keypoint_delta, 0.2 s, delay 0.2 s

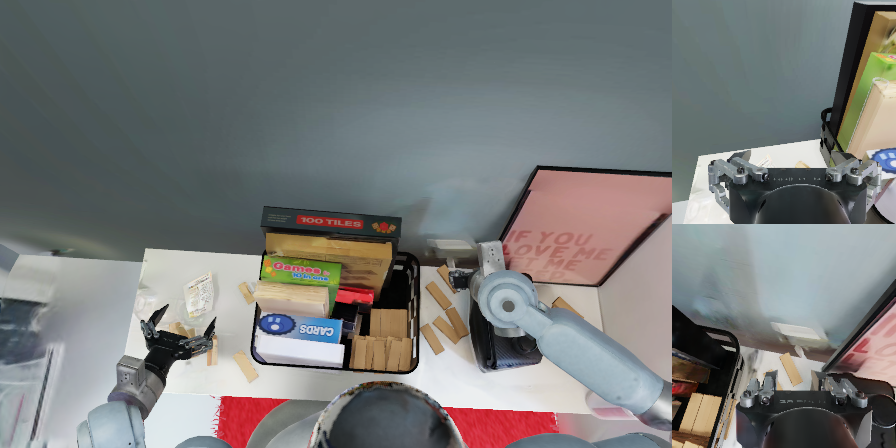R 282 1109 331, -1 91 42, 99 -5 12, 45. L -298 1064 236, 22 56 80, 97 -1 -26, 104. Camera 1284, 0 93 37, 100 0 0

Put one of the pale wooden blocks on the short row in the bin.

R495543518517513468497499500
